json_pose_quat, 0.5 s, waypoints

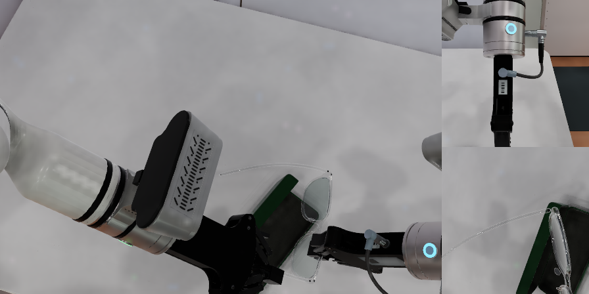R 274 -61 145, 7 61 -79, -4 -79 -62, 4. L 219 -10 215, -5 -78 -62, -100 7 0, 0. Camera 100 21 785, 40 8 -91, 20 -98 0
{"right": {"position": [0.274, -0.061, 0.145], "rotation": [0.325, -0.945, 0.031, -0.024], "gripper": 0.004}, "left": {"position": [0.219, -0.010, 0.215], "rotation": [0.318, 0.614, -0.659, 0.297], "gripper": 0.000}}

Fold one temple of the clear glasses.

{"right": {"position": [0.268, -0.072, 0.143], "rotation": [0.325, -0.944, 0.063, -0.001], "gripper": 0.000}, "left": {"rotation": [0.318, 0.614, -0.658, 0.298]}}
